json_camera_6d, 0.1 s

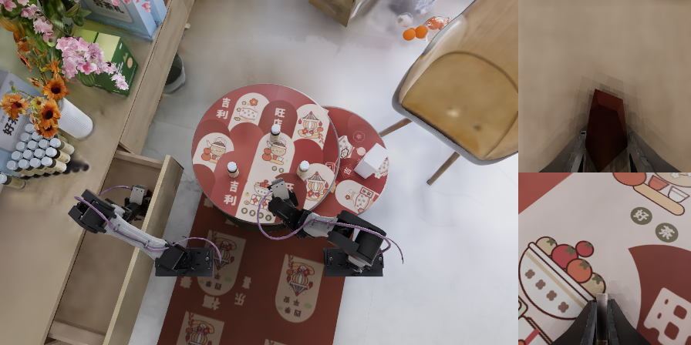R 64 75 1265, -30 -48 82, 91 -41 9, 7. L -497 116 1456, 20 -37 91, 96 24 -12, 28. Camera 1262, 0 -25 -97
{"right": {"position": [0.064, 0.075, 1.265], "rotation": [-0.290, -0.777, -0.558, 0.910, -0.405, 0.091], "gripper": 0.007}, "left": {"position": [-0.497, 0.116, 1.456], "rotation": [0.174, -0.897, -0.406, 0.964, 0.240, -0.115], "gripper": 0.028}}

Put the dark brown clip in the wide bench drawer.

{"right": {"position": [0.064, 0.075, 1.265], "rotation": [-0.290, -0.777, -0.558, 0.910, -0.405, 0.091], "gripper": 0.042}, "left": {"position": [-0.497, 0.116, 1.456], "rotation": [0.173, -0.897, -0.406, 0.964, 0.239, -0.116], "gripper": 0.056}}
